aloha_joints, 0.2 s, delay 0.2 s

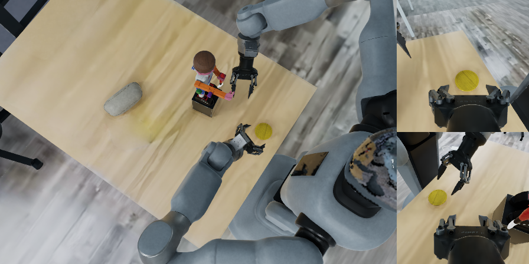R joints -138 -44 66 90 46 22 -56, 372 -184 114, -30 54 -79, 87 49 1, 53. L joints -8 -54 86 -110 -47 16 23, 239 -106 55, -23 -67 -71, -94 33 0, 88. Camera 251 250 1356, 14 -18 -97, -82 -57 -1
[-0.131, -0.948, 1.496, -1.914, -0.828, 0.277, 0.397, 0.87, -2.413, -0.767, 1.156, 1.570, 0.805, 0.391, -0.982, 0.52]

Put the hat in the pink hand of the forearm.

[-0.131, -0.948, 1.496, -1.914, -0.828, 0.277, 0.397, 0.86, -2.417, -0.768, 1.151, 1.569, 0.802, 0.390, -0.986, 0.53]
